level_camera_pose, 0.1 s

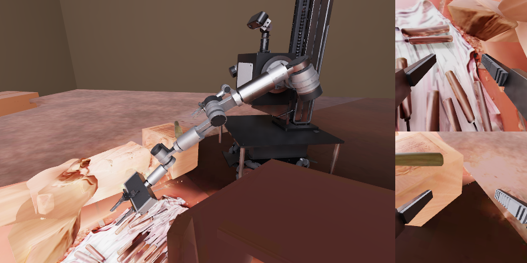R -31 408 1449, -78 62 -8, -10 0 99, 92. L -331 607 664, -71 64 -30, -56 -26 78, 65. Camera 702, 0 34 94, 100 0 0
R492602612422562492490500599092 L417652416429564470444474578065

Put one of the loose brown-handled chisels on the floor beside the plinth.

L431659430440574470441485579065
